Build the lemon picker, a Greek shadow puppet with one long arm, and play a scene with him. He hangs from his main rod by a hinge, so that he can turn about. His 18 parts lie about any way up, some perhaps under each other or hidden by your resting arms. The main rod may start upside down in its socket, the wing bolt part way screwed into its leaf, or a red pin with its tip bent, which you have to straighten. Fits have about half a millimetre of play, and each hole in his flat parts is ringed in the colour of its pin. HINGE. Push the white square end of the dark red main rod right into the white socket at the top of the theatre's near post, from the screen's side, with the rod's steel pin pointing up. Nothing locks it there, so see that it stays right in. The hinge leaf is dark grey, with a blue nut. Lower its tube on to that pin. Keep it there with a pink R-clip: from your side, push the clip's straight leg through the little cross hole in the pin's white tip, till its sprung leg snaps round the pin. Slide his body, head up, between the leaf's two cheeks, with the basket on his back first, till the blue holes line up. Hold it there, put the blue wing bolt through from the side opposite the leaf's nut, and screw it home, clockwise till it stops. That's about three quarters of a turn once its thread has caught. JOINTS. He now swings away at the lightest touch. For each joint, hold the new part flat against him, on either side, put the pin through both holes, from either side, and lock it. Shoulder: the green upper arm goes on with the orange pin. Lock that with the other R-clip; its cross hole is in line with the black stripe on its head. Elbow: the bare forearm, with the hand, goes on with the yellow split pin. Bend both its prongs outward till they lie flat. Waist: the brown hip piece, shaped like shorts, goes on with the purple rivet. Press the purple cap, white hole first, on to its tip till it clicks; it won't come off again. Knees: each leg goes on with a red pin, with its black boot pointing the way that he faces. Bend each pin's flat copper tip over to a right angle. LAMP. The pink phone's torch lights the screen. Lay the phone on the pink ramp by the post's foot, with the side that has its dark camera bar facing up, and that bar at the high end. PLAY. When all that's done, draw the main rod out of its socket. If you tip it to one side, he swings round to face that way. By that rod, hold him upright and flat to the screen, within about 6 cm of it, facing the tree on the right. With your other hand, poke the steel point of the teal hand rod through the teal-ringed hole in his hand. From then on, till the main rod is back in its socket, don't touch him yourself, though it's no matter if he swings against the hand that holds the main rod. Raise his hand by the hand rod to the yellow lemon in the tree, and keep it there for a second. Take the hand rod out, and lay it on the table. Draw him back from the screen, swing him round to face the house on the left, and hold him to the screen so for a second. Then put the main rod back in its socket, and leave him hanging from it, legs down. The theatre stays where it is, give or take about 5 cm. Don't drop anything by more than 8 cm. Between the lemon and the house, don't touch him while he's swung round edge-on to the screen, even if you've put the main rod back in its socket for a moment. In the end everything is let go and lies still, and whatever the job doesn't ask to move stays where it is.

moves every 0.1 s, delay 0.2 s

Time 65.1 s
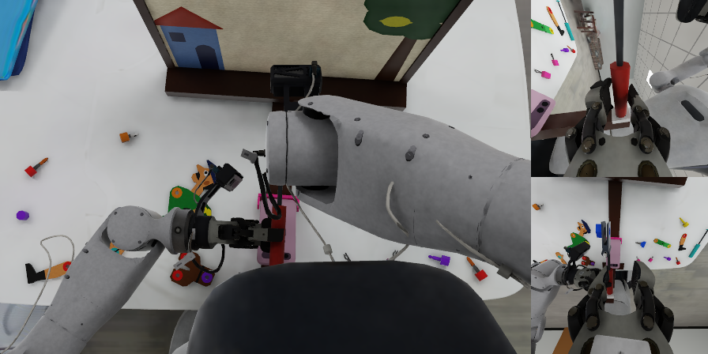C580 R518685294502599516600498501040e568574249 L511706267599488497488401500025e411688204

R525519476494492497500 L501500498
R514512484496496499500 L500500498
R512515486496497499500 L500500498
R514522484496495500500 L501500498
R518528479495494499500 L501500498
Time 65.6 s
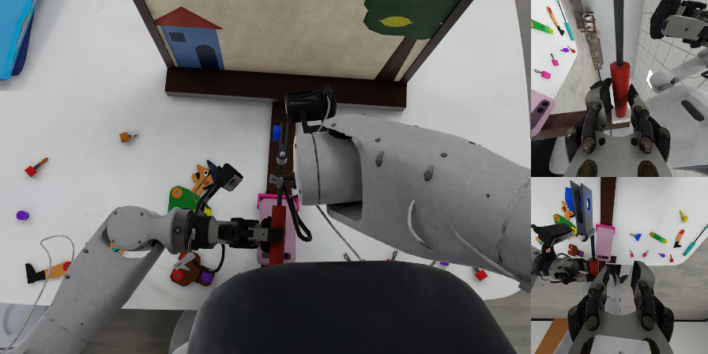C580 R525691285503600509599496511040e571572247 L511706267599488497488401500025e411688204

R511519486496496499500 L501500498
R510520487496497499500 L500500498
R512526486496496500500 L500500498
R515531481495495499500e508517519 L501500498
R509521487497497499500e507513514 L501500498
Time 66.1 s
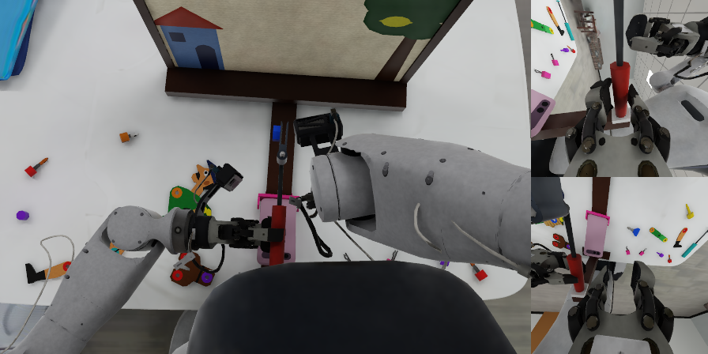C580 R531700279503600504598496519040e572575251 L511706267599488497488401500025e411688204

R507521487496497500500 L501500498
R510527486496496500500 L500500498
R513533482495496499500 L500500498
R509522486497497499500 L501500498
R508522487497497499500 L501500498
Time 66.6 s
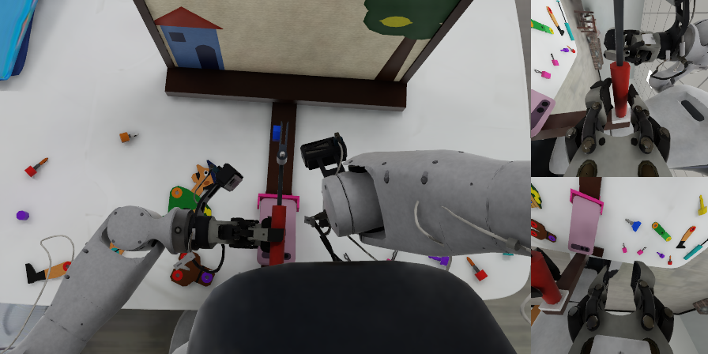C580 R537714272504600498596497527040e573583259 L511706267599488497488401500025e411688204

R509528486497495499500 L501500498
R511533483495495499500e501528520 L500500498
R507522488496497500500e504520514 L500500498
R506522489497498500500 L501500498
R507528488497496500500 L501500498
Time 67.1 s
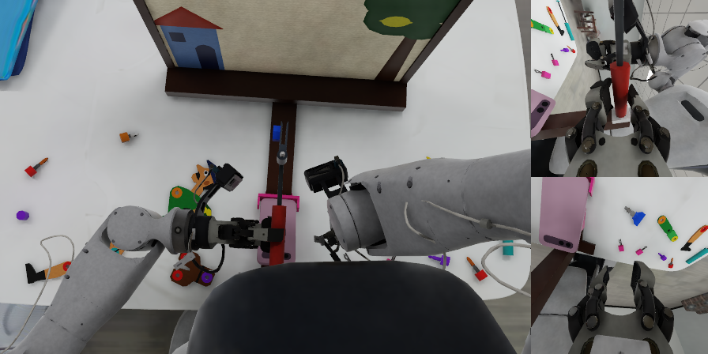C580 R542727266506600492594497535040e572592266 L511706267599488497488401500025e411688204

R509534483496495499500 L501500498
R506522488497497499500 L500500498
R505522487497497499500e501523510 L500500498
R506529487497496499500e500530512 L501500498
R507532483495496499500 L501500498
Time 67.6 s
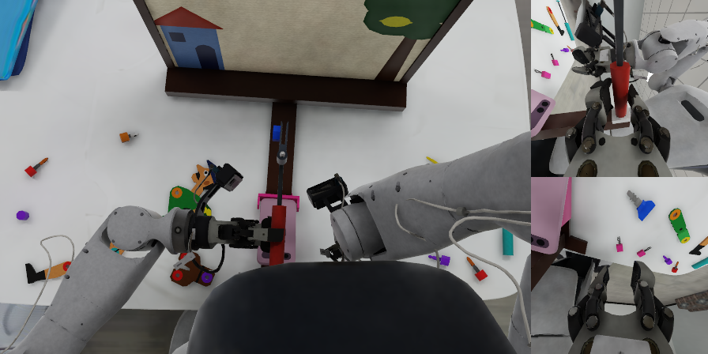C580 R546739260508599489591497541040e570602272 L511706267599488497488401500025e411688204

R505522488496497500500 L501500498
R503518490497498500500 L500500498
R503518491498497499500 L500500498
R502517491498497500500 L501500498
R501513492498498500500 L501500498
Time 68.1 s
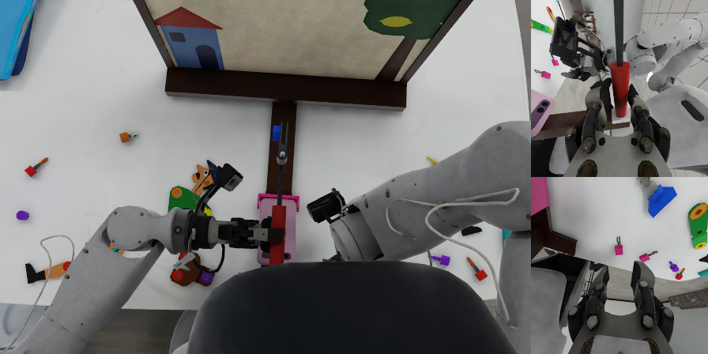C580 R549750255510598484589499546040e569613276 L511706267599488497488401500025e411688204

R502511494 L501500498
R501509495499498500500 L500500498
R501508496 L500500498
R500507496e503509502 L501500498
R501507495499499500500e503510502 L501500498
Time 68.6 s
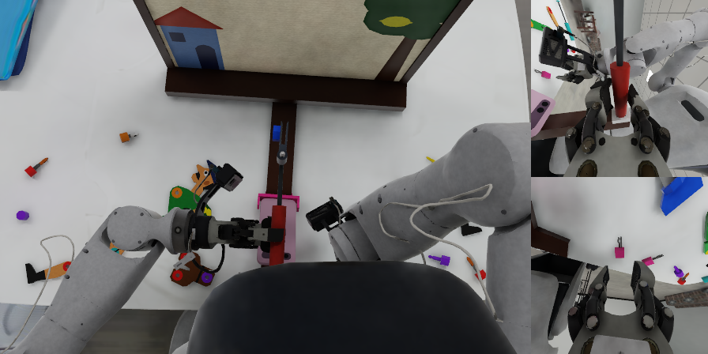C580 R550756252511598482587499549040e567619277 L511706267599488497488401500025e411688204

R500507496 L501500498
R499505497 L500500498
R500503498 L500500498
L501500498
L501500498
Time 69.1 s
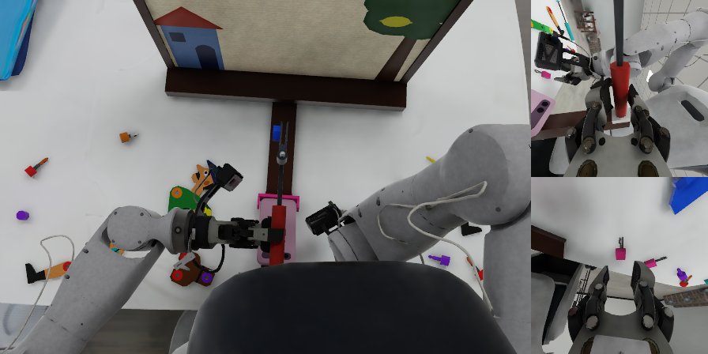C580 R550759250512597481586500550040e567623278 L511706267599488497488401500025e411688204

L501500498
L500500498
L500500498
L501500498
L501500498
L501500498
L500500498
L500500498
L501500498
L501500498
R501507499 L501500498
R501513499 L500500498
R502513497 L500500498
R501511497 L501500498
R500506498 L501500498
R499505499 L501500498
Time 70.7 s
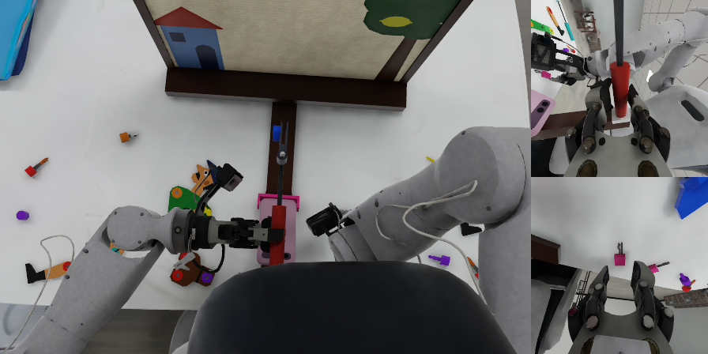C580 R551763250511598481587500550040e567627278 L511706267599488497488401500025e411688204

R499506500 L500500498
R500507499 L500500498
R500507499 L501500498
R499505499 L501500498
R499504499 L501500498
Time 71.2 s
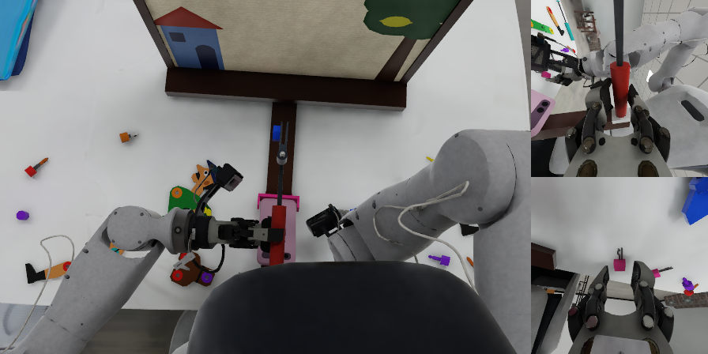C580 R551767250511598481587500550040e566630278 L511706267599488497488401500025e411688204

R499503499 L500500498
R500502499499499500460 L500500498
R499501500499499500460 L501500498
R501501501500500499473 L501500498
R500498500500500500481 L501500498
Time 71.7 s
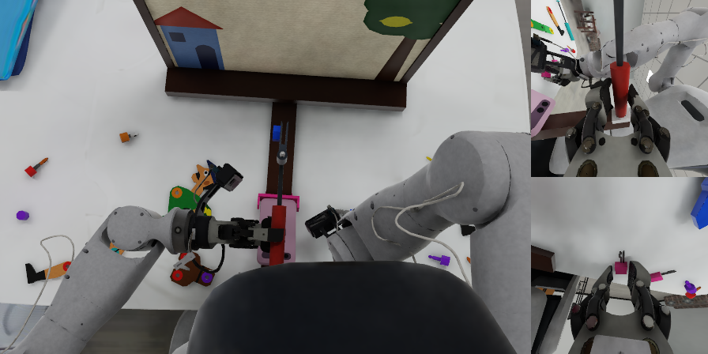C580 R551768249511597480586500551027e566631278 L511706267599488497488401500025e411688204

R500498499500500500481 L500500498
R500498500500500500481e503502500 L500500498
L501500498
R499499499 L501500498
R499499498 L501500498
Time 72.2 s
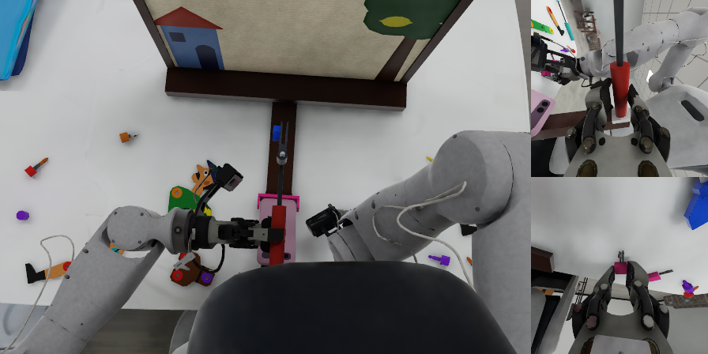C580 R551768250512597481586500551019e567631278 L511706267599488497488401500025e411688204

R499499498 L500500498
L500500498
L501500498
L501500498
L501500498
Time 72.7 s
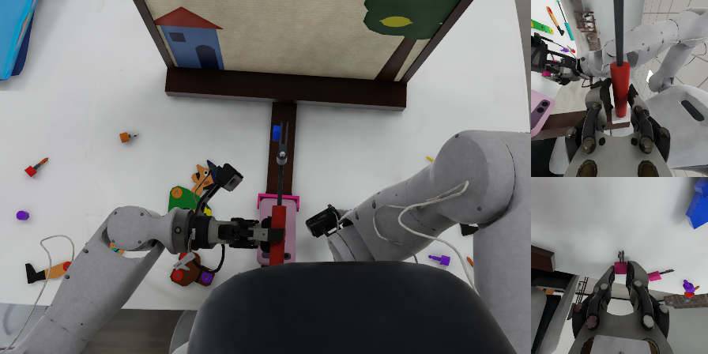C580 R551768250511597481586500551019e567630278 L511706267599488497488401500025e411688204

L500500498
L500500498
L501500498
L501500498
L501500498
R500485501 L500500498
R500470501 L500500498
R496457509500503500490 L501500498
R493450516500506500490 L501500498
R490447524502508500490e525454489 L501500498
R490446524502509500490e528457486 L500500498
R486446524501510502490 L500500498
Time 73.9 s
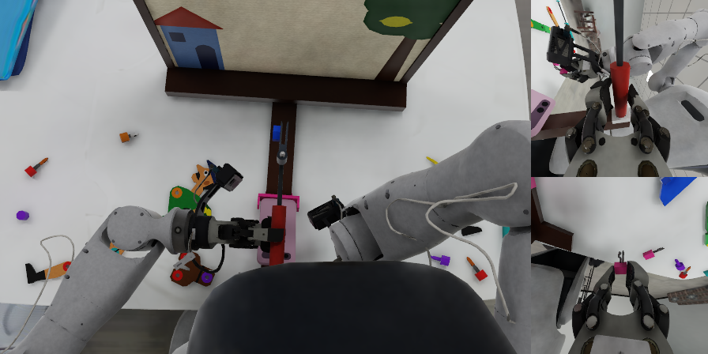C580 R550749252512597478589500546019e571614276 L511706267599488497488401500025e411688204

R486447525501510501490 L501500498
R485448526501510500490 L501500498
R483448526501510501490 L501500498
R478450529502510501490e512478483 L500500498
R475452529502511500490e508483487 L500500498
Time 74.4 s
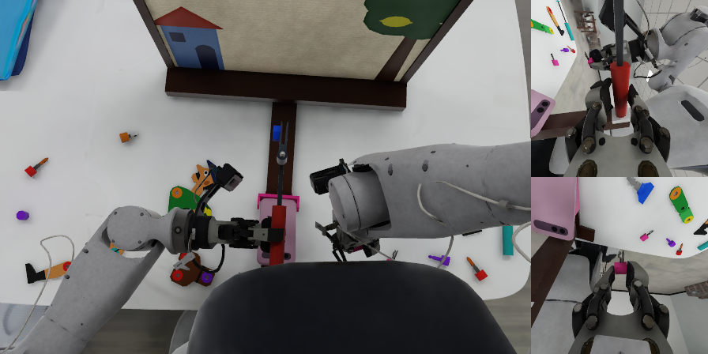C580 R544725261508597475595500530019e580596268 L511706267599488497488401500025e411688204

R468456528501511501490 L501500498
R464459529502510501490 L501500498
R466470525502509501490 L501500498
R468480520501507500490 L500500498
R472485516500506500490e472495498 L500500498
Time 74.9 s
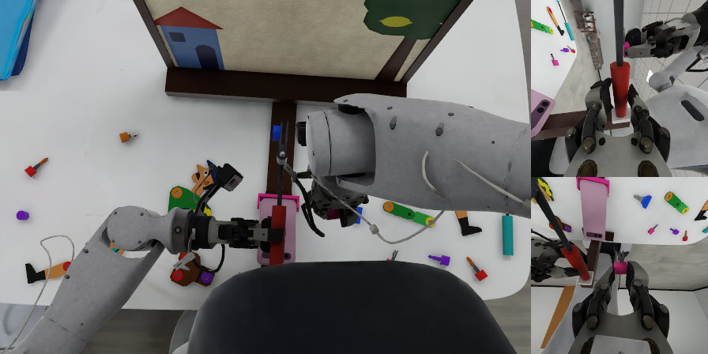C580 R528700274503597475600500509019e579587262 L511706267599488497488401500025e411688204

R479491511501503500490e475493496 L501500498
R485495511502502499490 L501500498
R484496509500503499490 L501500498
R484497508500503500490 L500500498
R486498506e479496495 L500500498
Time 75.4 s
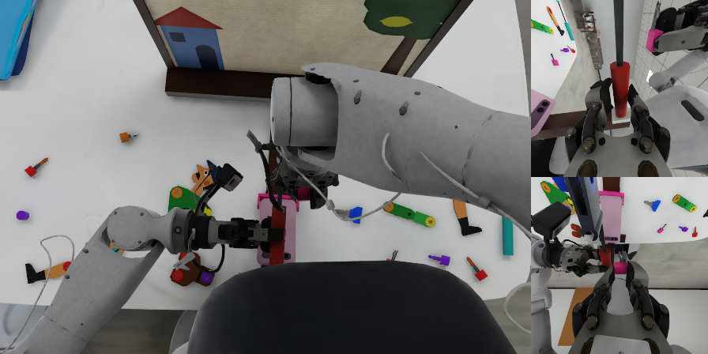C580 R517693280501597475600499500019e569585261 L511706267599488497488401500025e411688204

R489499505500502500490e478495493 L501500498
R493499507 L501500498
R494499506 L501500498
R494499504501502500490 L500500498
R493500503 L500500498
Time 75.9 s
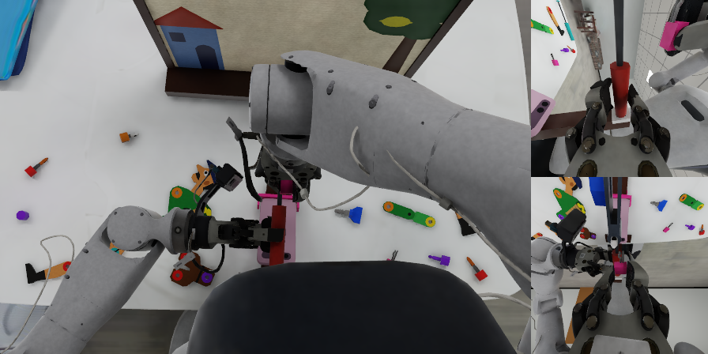C580 R511692283500597474600500497019e562584260 L511706267599488497488401500025e411688204

R493499503e487499497 L501500498
R495500502e488499496 L501500498
R499500503 L501500498
R500500503 L500500498
R500500502 L500500498
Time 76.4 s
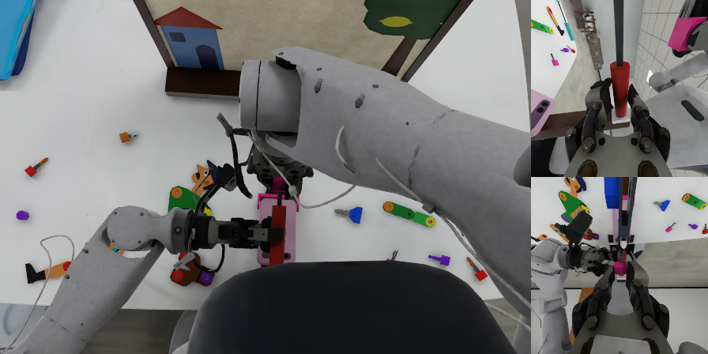C580 R508691283499597475600500495019e558584259 L511706267599488497488401500025e411688204

L501500498
L501500498
L501500498
L500500498
L500500498
L501500498
L501500498
L501500498
L500500498
L500500498
R500502501501501499490 L501500498
R500504502503501498490 L501500498
R501503502 L501500498
R501501501 L500500498
R501500502 L500500498
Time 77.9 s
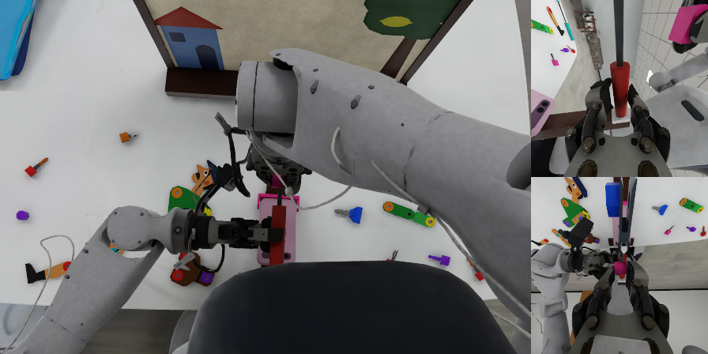C580 R507692285500598478600499494019e557584259 L511706267599488497488401500025e411688204

R500500503 L501500498
R501501504 L501500498
R501501505 L501500498
R500500506 L501500498
R500500507 L500500498
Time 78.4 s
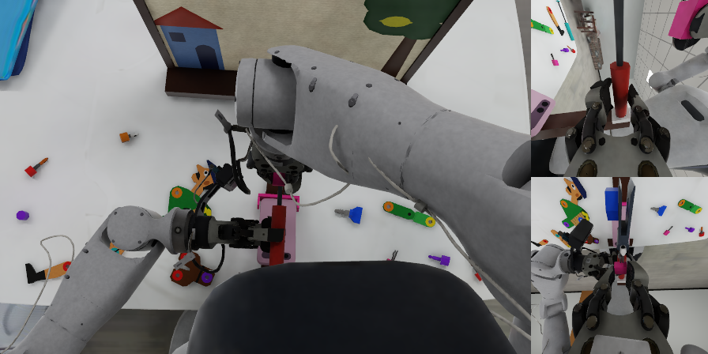C580 R508692286501597477600498494019e557584259 L511706267599488497488401500025e411688204

R501500507 L500501498
R501500506 L501500498
R500500503 L501501498
L501501498
L501501498
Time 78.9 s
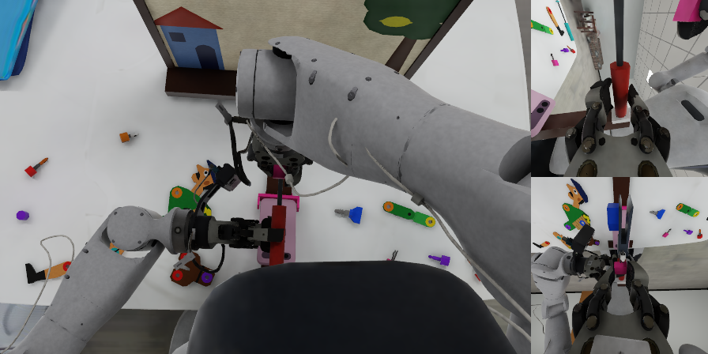C580 R508692289500597478600498494019e556585260 L511706267599487497487401500025e411688204

L500501498
L500501498
L501501498
L501501498
L500501498
L501501498
L501501498
L500501498
L500501498
L501501498
R500500500500500500514 L501501498500501500520
R500500500500500500514 L500501498500501500520
R500500500500500500511 L500501499500500500516
L500500503
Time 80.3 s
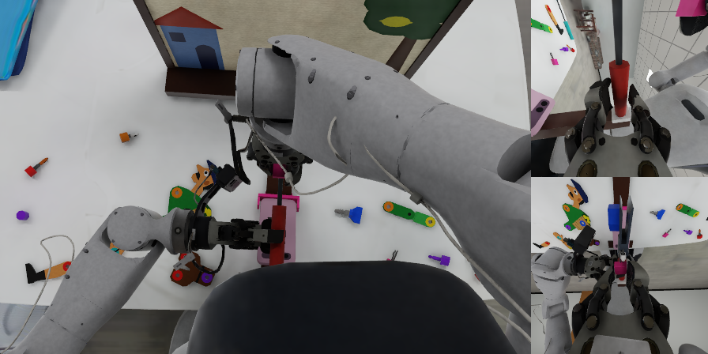C580 R508692289501597478600498494021e556586260 L511706266599487496487401500028e411688204

L500500503
hold
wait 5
R500488502 L487502501
R501475505 L474503502
R508478505506494504519 L469510502502503505509
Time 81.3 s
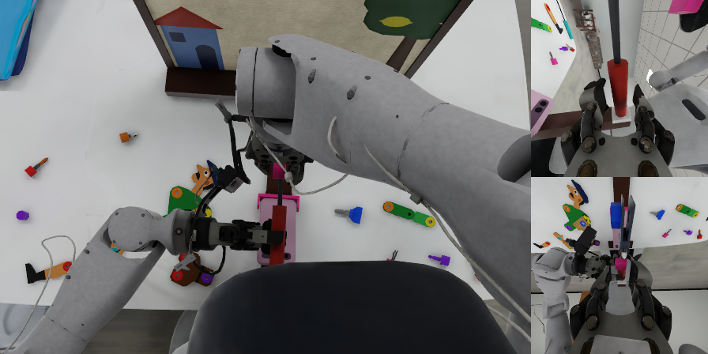C580 R508692289501598478600498494031e556586260 L511706266599487496487401500044e411688204

R514487501511488508519 L470514502504506509509
R519496494510487509511 L475515504507508513506
R520500494510487509500 L479517504508509515500
R521504493510486508500 L481516503508510515500e483484524
R521507493510486508500 L482517502508511515500e483483525
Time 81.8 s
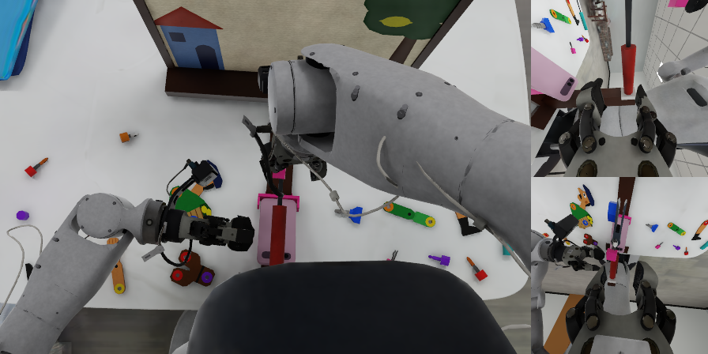C580 R514686290493599490599508512050e567578254 L497712267599502486501400494053e404683208

R521510493510487509500e540500493 L481518501509511515500
R521513492510487509500e541503494 L482517502508510514500
R520517491509487509500 L482517502508510515500
R520519492509487508500 L482517502508511515500e489483522
R521523492509487508500 L482516502508511514500e489481523
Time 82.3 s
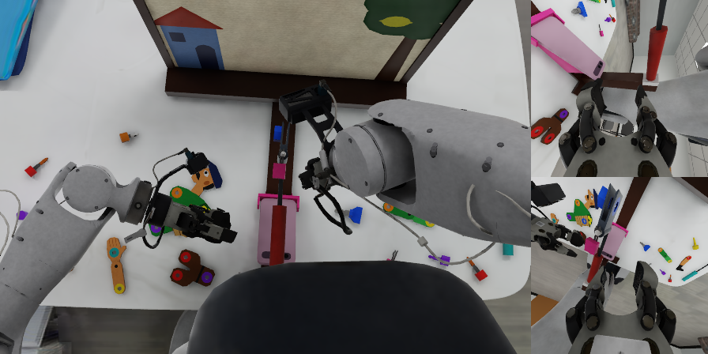C580 R524692288478597507590517540050e585576250 L488721268590532471525406477053e398676218

R521526492509487509500 L480517502508511515500
R521530490508488508500 L481516501508510515500
R520531490508489508500 L483515502508510514500
R513521492504493505500e520518506 L490509500504507508500e495486514
R513523493503494504500e520521508 L491508500504506507500e494484514
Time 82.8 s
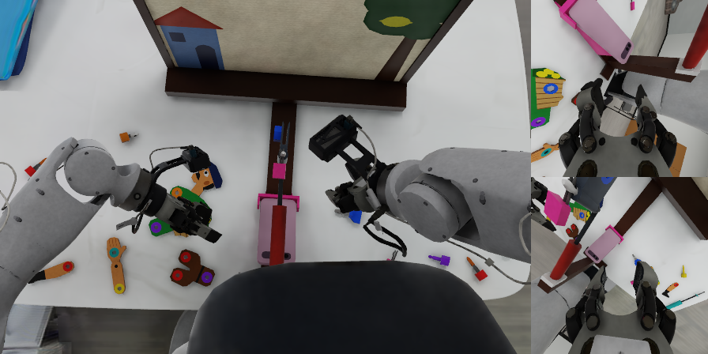C580 R534704286461590518573519566050e598582251 L478730269572559463543421458053e395670227

R513527496507490507500 L484513500506508512500
R514526494505493505500 L488510500505507509500
R515527495504494504500 L490509500504506508500
R514531496507491506500 L488511500505507510500e498489512
R516532495505492505500 L490510500505507509500e498487514
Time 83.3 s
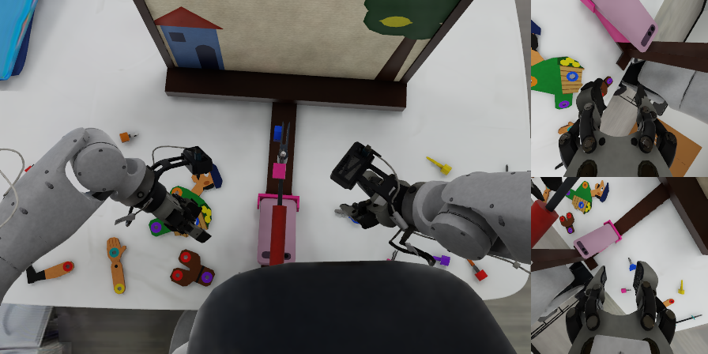C580 R540716283449584520559517579050e606593255 L472735270556573461550433446053e394666232

R516532494504493504500 L487510500505507510500
R515533496506492505500e515537507 L487511500505507510500
R516536494506492505500e516541506 L488510500505508509500
R516537495506493505500 L489510500504507509500e501492511
R515537495505493505500 L490510500504507509500e501490513
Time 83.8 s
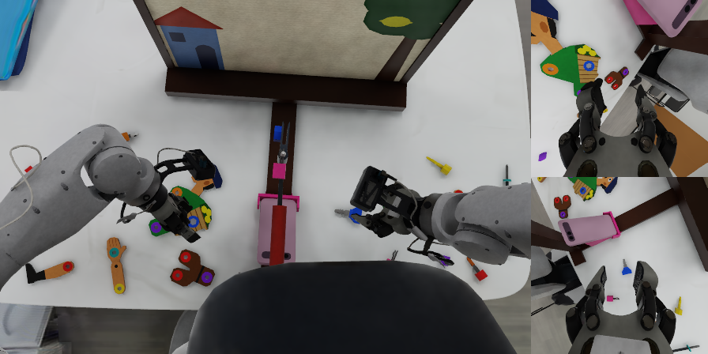C580 R547731281437575520542512590050e611608261 L466741271537585463554448433053e394662237

R515538495505493505500 L488510500505507510500
R510526496503495503500 L492507499503505506500
R510526496503495502500 L493506498503505506500
R509530498506493504500 L490509500504506509500e502493510
R513537496506492504500e502543497 L490510499504507509500e503491512
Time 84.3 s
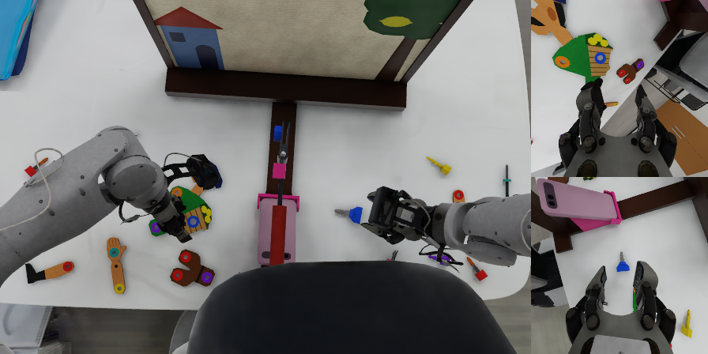C580 R553747279429568518530506595050e614626263 L460746272520592467553462424053e395660241

R509527496503495502500e503531496 L492507500503505506500
R505512499 L489509500504506508500
L484514501507509513500
L485515499506510513500e508497512
L488512498505509511500e507495514
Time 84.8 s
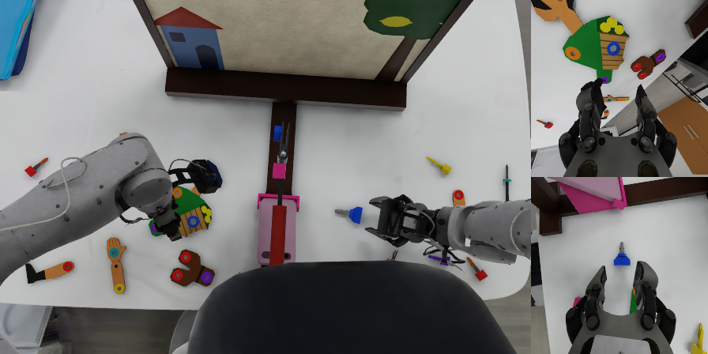C580 R556758278425564516521501598050e614639263 L455750273504596473550475417053e396658244

L488509501504507509500
L494505499502504505500
L495505499502503504500
L494506499502504505500e505494510
L494506498502504505500e506492512
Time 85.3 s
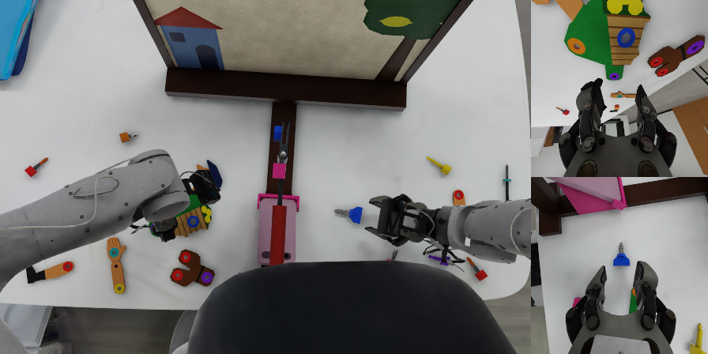C580 R556758278425564516522501598050e614639263 L449756274483597483542492410053e399658249

L493504500502504505500
L493505499502503505500
L494505499502503505500
L495504498501503503500e505494509
L498502497e503492508
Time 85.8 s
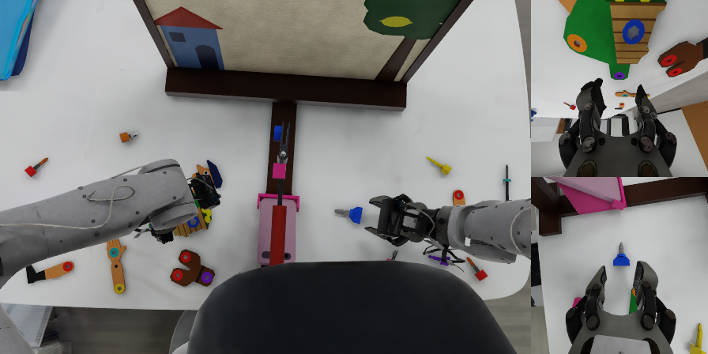C580 R556758278424564516522501598050e614639263 L446758274474596489537500407053e401656253

L498500500
hold
L500501498
L499500498
hold
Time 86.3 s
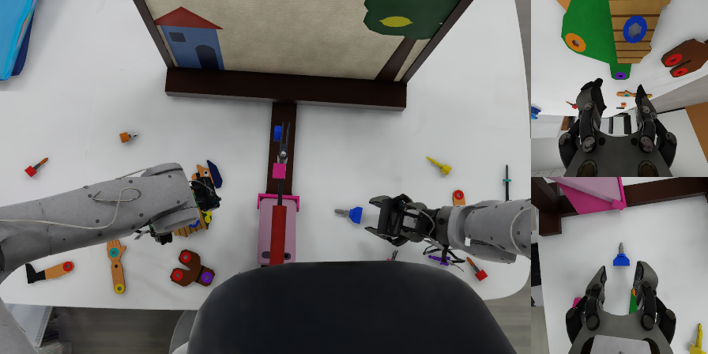C580 R556758278424564516522501598050e614639263 L446759274472596491535501406053e403655255

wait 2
R497506501 L499508499
R494511502501500501500 L499513499
R493512501 L498514497
R494510501 L499512498
R496505501 L499507499e505497507
